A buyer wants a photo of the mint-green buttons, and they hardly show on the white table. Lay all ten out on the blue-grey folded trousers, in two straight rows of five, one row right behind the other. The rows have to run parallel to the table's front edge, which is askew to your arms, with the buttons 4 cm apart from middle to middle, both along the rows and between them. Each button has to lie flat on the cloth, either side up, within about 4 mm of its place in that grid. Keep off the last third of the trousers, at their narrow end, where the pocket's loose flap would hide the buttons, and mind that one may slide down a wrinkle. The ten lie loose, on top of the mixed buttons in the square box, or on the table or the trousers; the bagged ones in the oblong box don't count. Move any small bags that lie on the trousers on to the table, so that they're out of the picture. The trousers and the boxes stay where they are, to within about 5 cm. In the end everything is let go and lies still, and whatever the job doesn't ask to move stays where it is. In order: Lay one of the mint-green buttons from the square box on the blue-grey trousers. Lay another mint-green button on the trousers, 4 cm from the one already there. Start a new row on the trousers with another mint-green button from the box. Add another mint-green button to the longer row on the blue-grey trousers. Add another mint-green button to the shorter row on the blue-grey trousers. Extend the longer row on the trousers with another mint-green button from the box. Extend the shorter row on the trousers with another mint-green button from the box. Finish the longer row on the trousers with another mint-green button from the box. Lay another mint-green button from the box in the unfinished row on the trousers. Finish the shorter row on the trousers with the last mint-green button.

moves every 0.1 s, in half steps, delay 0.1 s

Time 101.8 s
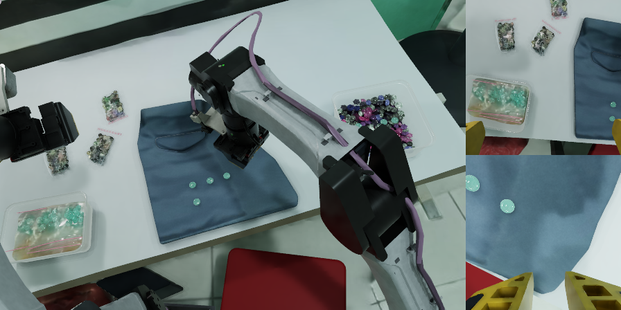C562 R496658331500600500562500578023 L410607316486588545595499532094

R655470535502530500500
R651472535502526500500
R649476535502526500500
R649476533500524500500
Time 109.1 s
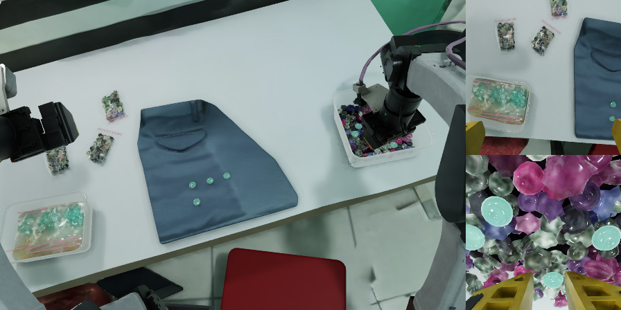C562 R561676342500600502591499541016 L410607316486588545595499532094

R500506498496500500493
R498506498
R498506498
R498506498
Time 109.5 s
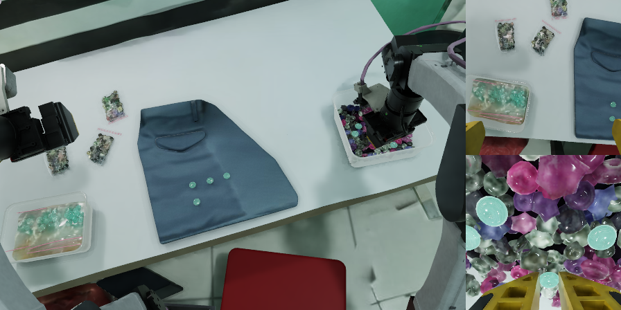C562 R561676342500600502591500540013 L410607316486588545595499532094

R498472498498500500505
R498438498
R493398507
R486364517500498500500
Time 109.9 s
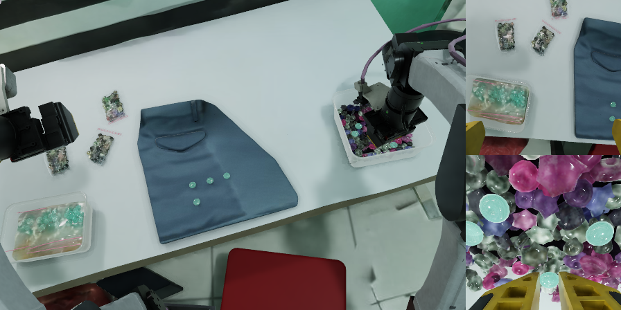C562 R561673343500600501591500540013 L410607316486588545595499532094

R436376495500494500500
R387408463496490502500
R341454426488488501500
R324462422494490501500
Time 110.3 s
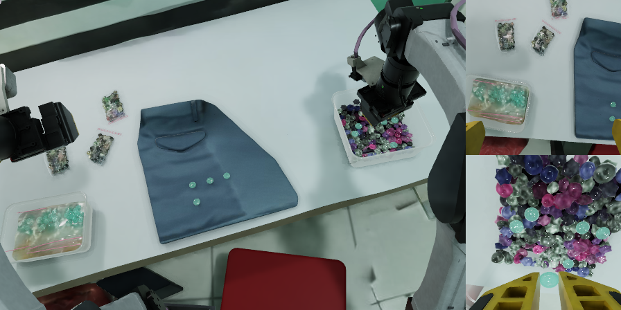C562 R548659344501600501588499547013 L410607316486588545595499532094

R329468425500496502500
R338476434504500502500
R342484440506502503500
R339488442508502503500
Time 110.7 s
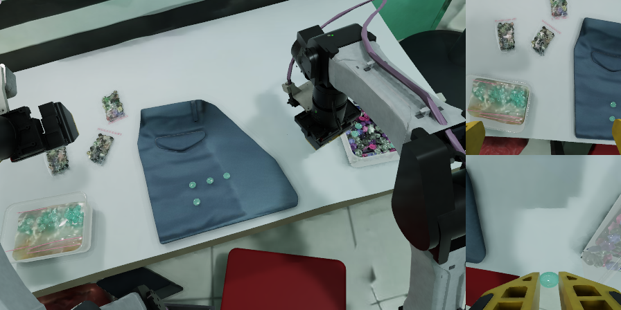C562 R520660333502600498584499555013 L410607316486588545595499532094

R345492446508502505500
R350498453506502505500
R361502464506504505500
R366500471506504505500
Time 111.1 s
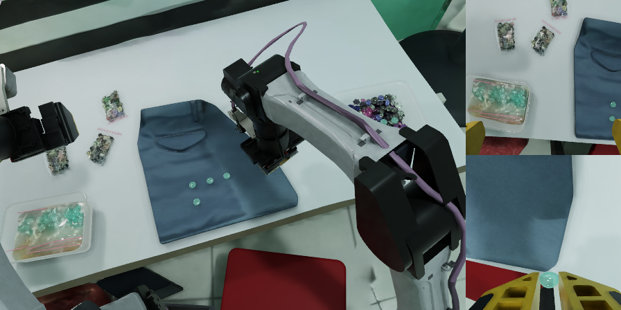C562 R497662323503600499580498559013 L410607316486588545595499532094

R379496470506504505500
R387492469505504507500
R405492467502504504500
R417492469502504502500
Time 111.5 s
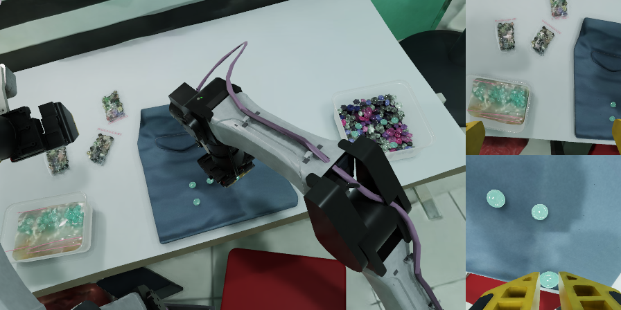C562 R478665319501600502579498561013 L410607316486588545595499532094

R437500473500502502500
R453508475
R474512481
R481512490
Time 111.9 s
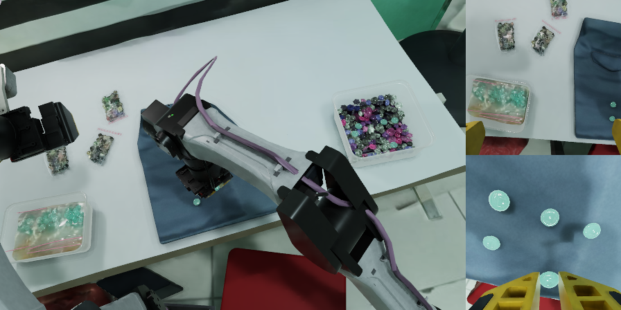C562 R470669316503600500578497562013 L410607316486588545595499532094

R485502494
R487498494
R489494493
R489494493
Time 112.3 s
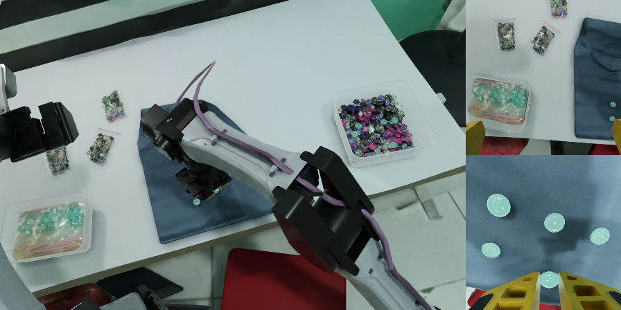C562 R470670317502600501579498561013 L410607316486588545595499532094

R491494491
R491492491
R491492491
R491492491
R491492491
R491492491
R491492491
R491492491
R491492491
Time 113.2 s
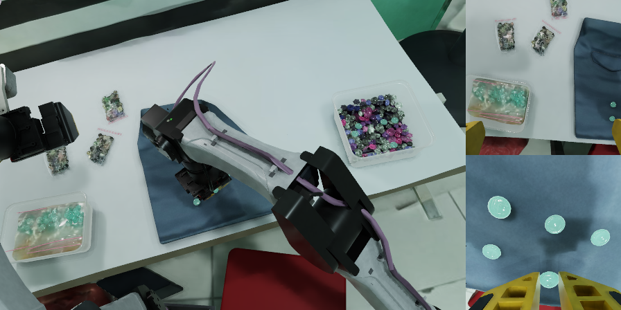C562 R469670316502600501579498561013 L410607316486588545595499532094

R493492493
R494492495
R498492500
R500492500
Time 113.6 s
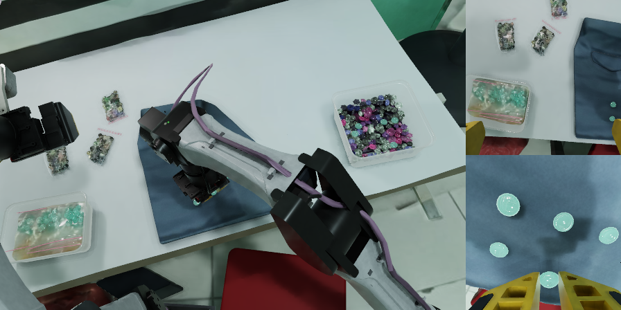C562 R469670315502600501579498561013 L410607316486588545595499532094

R500492500
R500492500
R500492500
R500492500
R500492502
R500494502
R500494502
R500492502
R500500500
R498506500
R498512500
R496512500
R494514501
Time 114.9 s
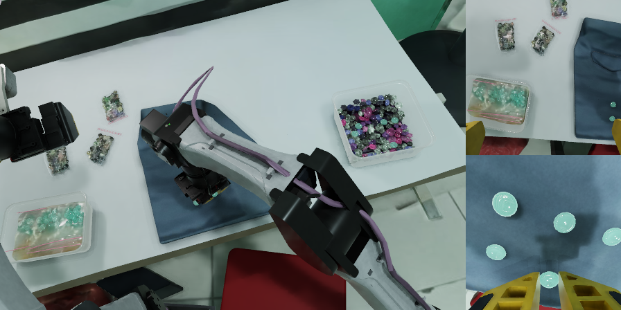C562 R469672315502600500580498561013 L410607316486588545595499532094

R494514499
R492508501
R494504501
R494498503
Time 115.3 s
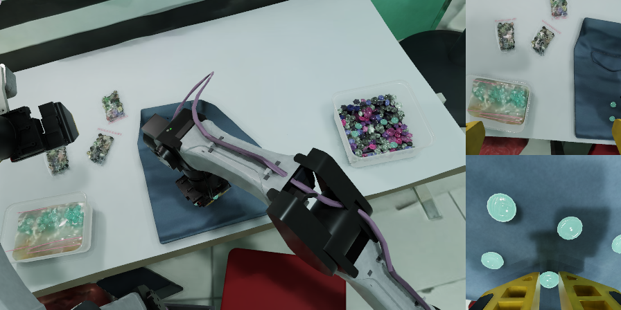C562 R468674315502600500580498561013 L410607316486588545595499532094

R496498502
hold
hold
R498498502502498502514
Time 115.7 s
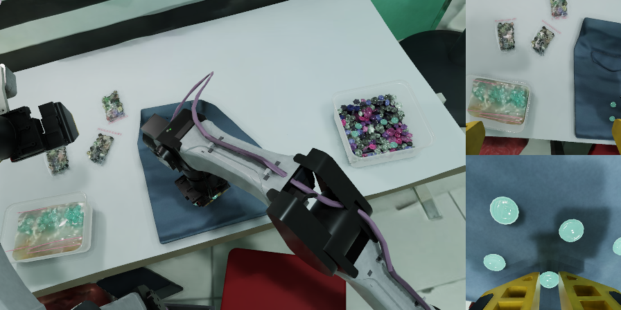C562 R468674315502600501580498561013 L410607316486588545595499532094

R498498502502498502510
R498498500502498500506
R498494502
R498494502
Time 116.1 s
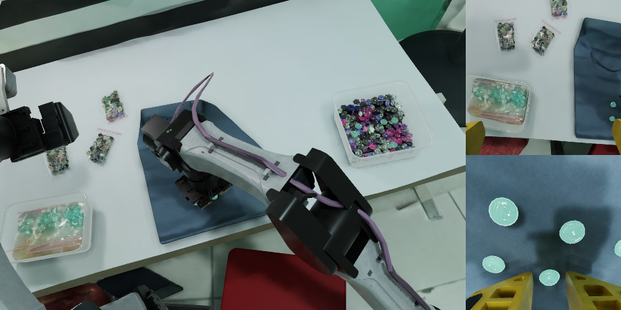C562 R468675315502600501579498561023 L410607316486588545595499532094

R500494502
R500494502
R500460502
R500426502
R527410513502504502500
R560410521500508500500
R616430525496514496500
R655440539496520496500
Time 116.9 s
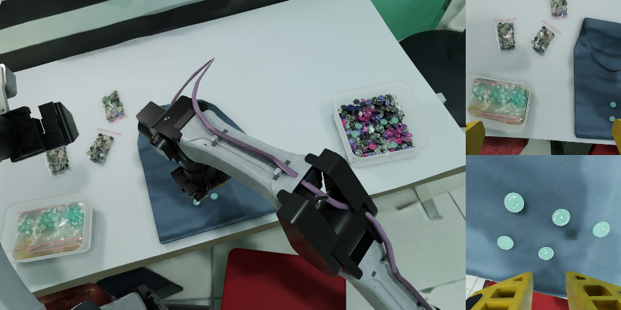C562 R472664317500600501582499558023 L410607316486588545595499532094

R672446545496520498500
R666450549498516500500
R658454546500512500500
R654458541500510500500
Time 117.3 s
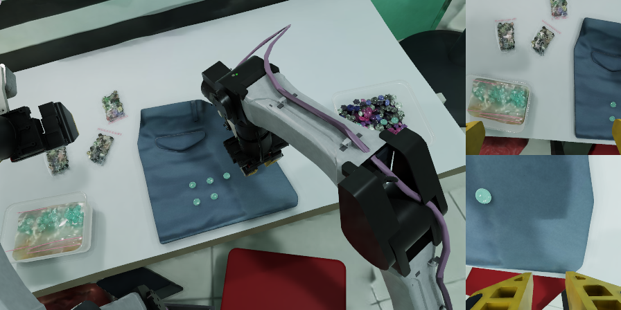C562 R500658326502600499590499544023 L410607316486588545595499532094

R657458538498510500500
R659458538498510498500
R659460536498510498500
R655462533496508498500
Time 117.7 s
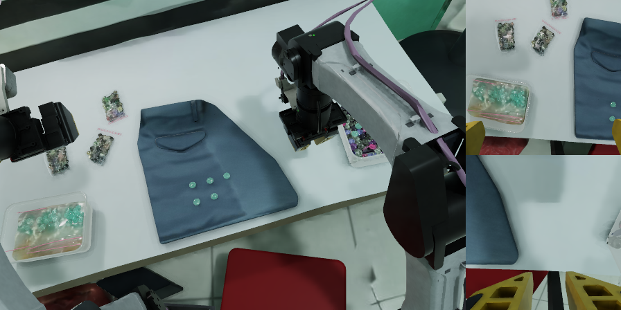C562 R526655334501600496595500532023 L410607316486588545595499532094

R645464532498506498500
R637468535500506498500
R625490530496504498500
R618506525492502497500
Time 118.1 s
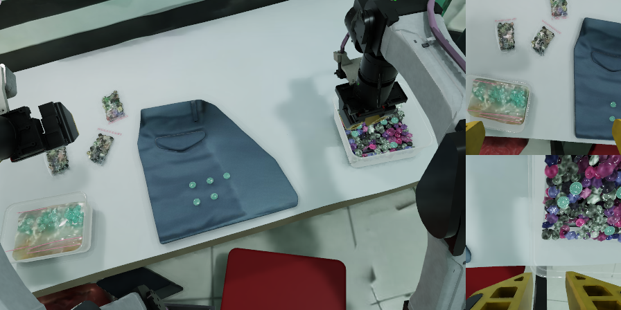C562 R548650341500600498598500522023 L410607316486588545595499532094

R599532515492502497500
R582548505492502497500
R555560496494500497500
R537574494
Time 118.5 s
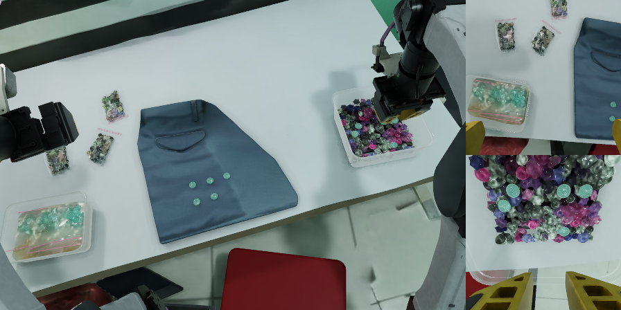C562 R562655342500600494599501516023 L410607316486588545595499532094

R523574494
R518564500502496496500
R515546506506496497500
R517536508506496497500
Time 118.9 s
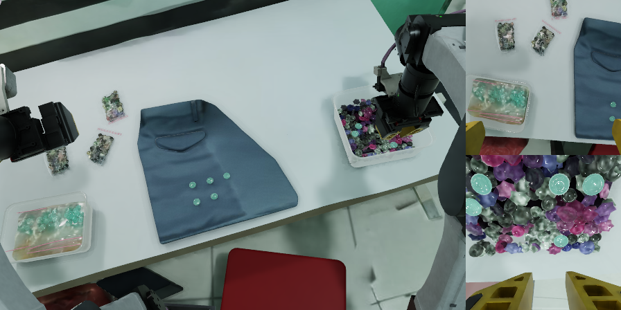C562 R563666339499600491599502517023 L410607316486588545595499532094

R517518510506496497500
R517506508506496497500
R515500506504496496500
R514498502
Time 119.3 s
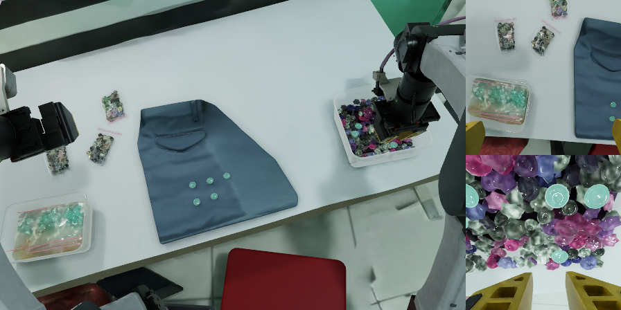C562 R564669340500600494599501517023 L410607316486588545595499532094

R512496499
R512496499
R512496497
R512496497
R512496497
R512494497
R512494497
R512496497
R512494497
R512494497
R512494497
R512494497
R512494497
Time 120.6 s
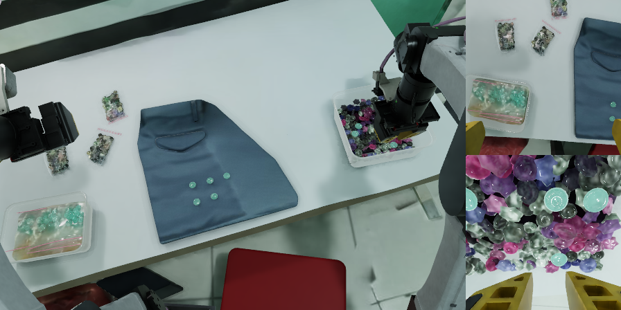C562 R564669341500600494598501517023 L410607316486588545595499532094

R510494497
R508496497
R504496498
R500496498
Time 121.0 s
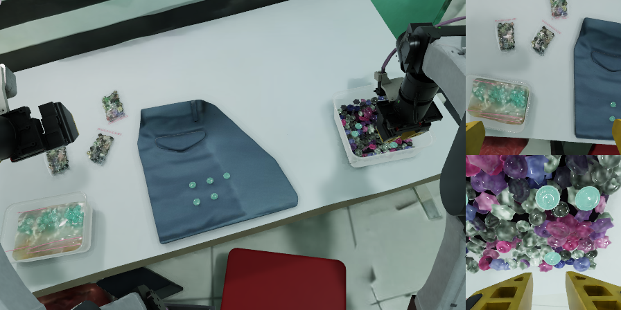C562 R565669341501600494598500518023 L410607316486588545595499532094

R500496498
R500496498
R500496498
R500496498
R500506498
R502516498
R504518498
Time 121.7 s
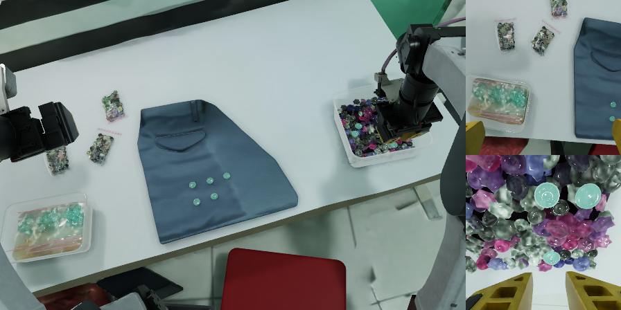C562 R566671340501600493598500519023 L410607316486588545595499532094

R504518502
R505516507
R503510508
R501510508
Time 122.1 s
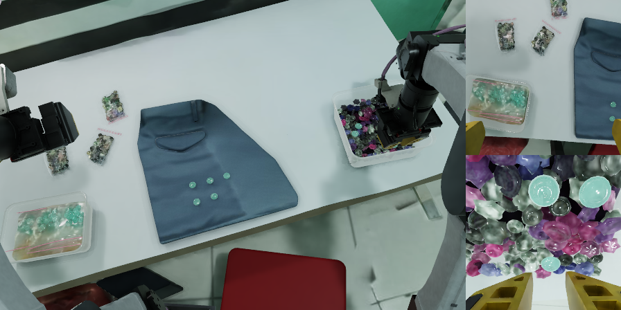C562 R566673339501600493598500518023 L410607316486588545595499532094

R501512506
R500514504
R500514504
R499512506
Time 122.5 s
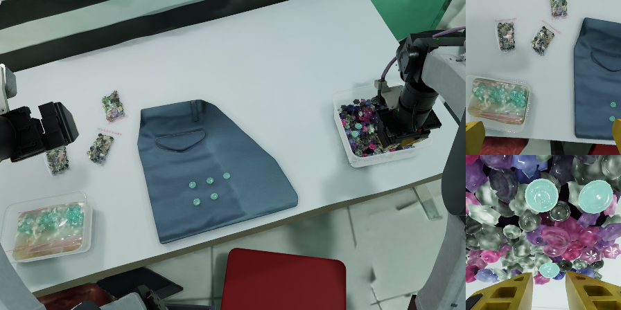C562 R566674339501600494598500518023 L410607316486588545595499532094

R499512506
R500510504
R500510502
R500510502
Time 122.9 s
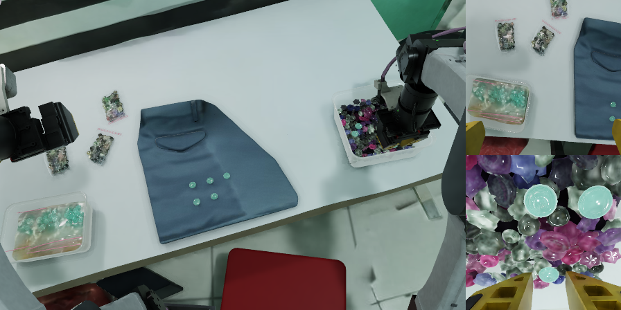C562 R566675340501600495598500518023 L410607316486588545595499532094

R500508502
R500508502
R500508502
R500508502
R500508502
R500508502
R500508500
R500508500
R498508500
R498508498
R498506498
R498508498
R498506498
R500506498
R498508498
R500506498
R500506498
R498506498
R498506498
R498506498
R498506498
R500506500
R498508502
R496510504
R496510504
R496510504
R498508504
R498508502
R498508502
R496506504
R496506502
R496506502
R498506504
R498506504
R498508504
R498508504
R498506504
R496506504
R496506504
R498506504
R498506504
R498506504
R498506504
R498506504
R498506504
R498506504
R498506504
